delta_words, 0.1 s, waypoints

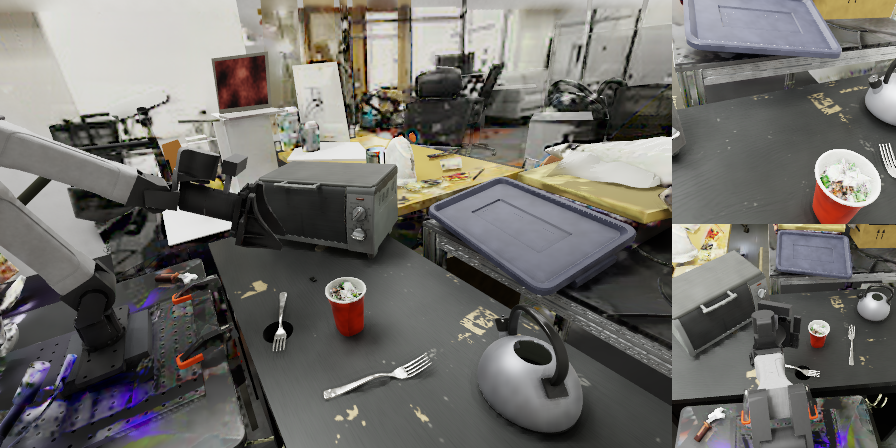R -149 299 588, 93 36 3, 6 -10 -99, 73. Camera 475, -4 43 90, 100 10 0

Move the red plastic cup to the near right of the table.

R right 12 down 33 near 15 tipaway 3 cw 9 tipright 7
